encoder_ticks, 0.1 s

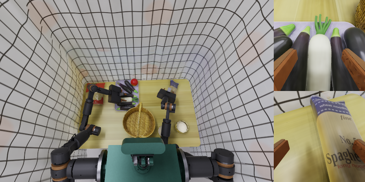R joints 130 -122 -81 -89 -52 65 18, 556 -257 59, 69 -35 -63, -44 -90 2, 72. L joints -130 -95 104 -86 132 -95 -119, 494 122 79, 1 -74 -67, -100 -2 0, 49. Camera 68 19 1155, 41 0 -91, -1 -100 -1
3529,658,1131,1032,1456,2782,2250,72,571,964,3233,1069,3554,964,690,49

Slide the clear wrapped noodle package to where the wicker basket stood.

3529,648,1124,1050,1446,2775,2279,72,571,964,3233,1069,3554,964,690,49
